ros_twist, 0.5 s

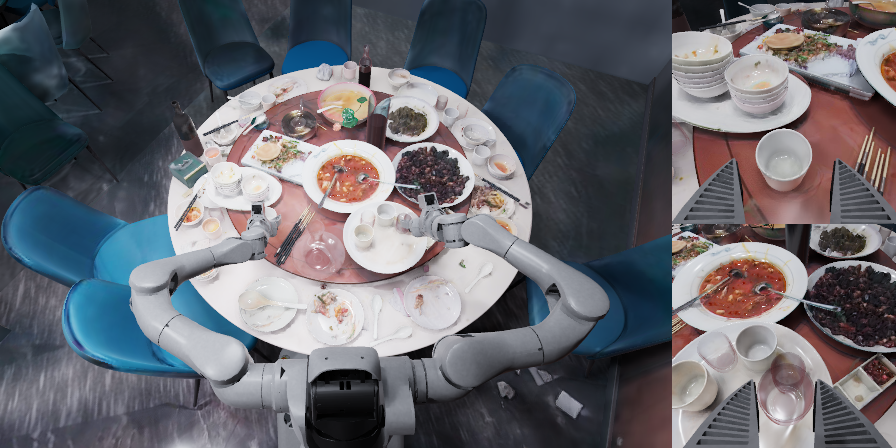R 577 -255 274, 60 13 -79, 20 -98 -1, 58. L 682 264 151, 72 4 -69, 6 -100 0, 93. Camera -164 17 1430, 54 -1 -84, -3 -100 0

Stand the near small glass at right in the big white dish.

right_twist: {linear: {x: 0.005, y: 0.003, z: 0.009}, angular: {x: 0.00, y: -0.01, z: 0.00}}
right_gripper: {position: 0.053}
left_twist: {linear: {x: 0.000, y: 0.000, z: 0.000}, angular: {x: 0.00, y: 0.00, z: 0.00}}
left_gripper: {position: 0.094}
